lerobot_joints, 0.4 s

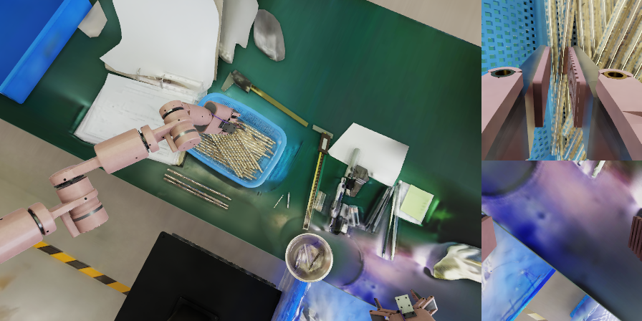R joints -72 53 120 -130 56 136 -17, 393 -437 134, 32 0 -95, 65 -73 22, 81. L joints -151 -103 116 -28 -25 54 68, 660 130 33, 38 -30 -88, -88 17 -44, 12. Camera 354 -33 1045, 20 10 -98, 44 -90 0
{"right_j1.pos": -71.6, "right_j2.pos": 52.9, "right_j3.pos": 119.9, "right_j4.pos": -129.6, "right_j5.pos": 56.5, "right_j6.pos": 135.5, "right_j7.pos": -16.8, "right_grip.pos": 100, "left_j1.pos": -151.2, "left_j2.pos": -102.8, "left_j3.pos": 115.9, "left_j4.pos": -28.0, "left_j5.pos": -25.3, "left_j6.pos": 54.5, "left_j7.pos": 67.8, "left_grip.pos": 14}

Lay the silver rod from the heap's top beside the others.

{"right_j1.pos": -71.6, "right_j2.pos": 52.9, "right_j3.pos": 119.9, "right_j4.pos": -129.6, "right_j5.pos": 56.5, "right_j6.pos": 135.5, "right_j7.pos": -16.8, "right_grip.pos": 100, "left_j1.pos": -151.4, "left_j2.pos": -103.2, "left_j3.pos": 116.1, "left_j4.pos": -26.5, "left_j5.pos": -25.4, "left_j6.pos": 53.4, "left_j7.pos": 68.1, "left_grip.pos": 14}
